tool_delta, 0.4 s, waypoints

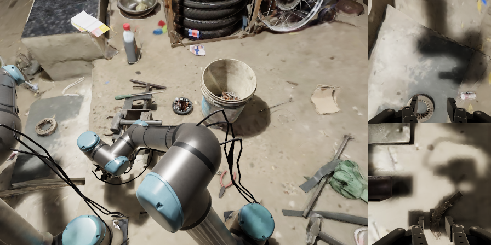R -351 986 384, -1 100 1, -5 1 -100, 38. L -810 823 575, 0 100 -1, -87 0 -49, 51. Camera 1004, -1 83 56, 100 2 0

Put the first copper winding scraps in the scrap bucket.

R500500496500500500499 L500500500500500500499
